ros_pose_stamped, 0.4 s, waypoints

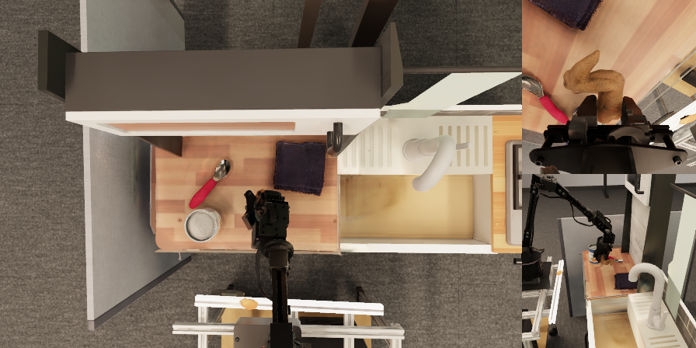R 280 84 75, -16 25 -95, -83 -56 -1, 24. Camera 350 26 911, 2 6 -100, 7 -100 -6
pose: {position: {x: 0.2804, y: 0.0839, z: 0.0754}, orientation: {x: -0.873, y: 0.464, z: 0.133, w: 0.075}}
gripper: {position: 0.0241}

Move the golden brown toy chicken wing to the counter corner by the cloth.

pose: {position: {x: 0.2676, y: 0.0173, z: 0.0716}, orientation: {x: -0.872, y: 0.465, z: 0.136, w: 0.073}}
gripper: {position: 0.0000}
